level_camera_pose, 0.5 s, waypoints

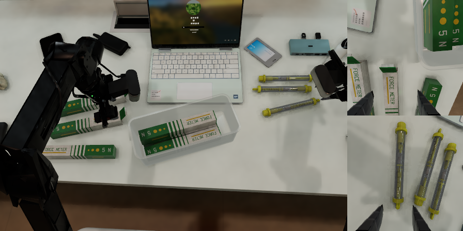R 362 768 447, -45 89 4, -25 -17 95, 37. L -217 732 398, 18 98 4, 20 0 -98, 55. Camera 850, -6 89 45, 100 7 0
R590692362455589504475483595037 L446683349518598504520500402055

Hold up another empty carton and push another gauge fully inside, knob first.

R590692362455589504475483595038 L430690352517599502518499402055
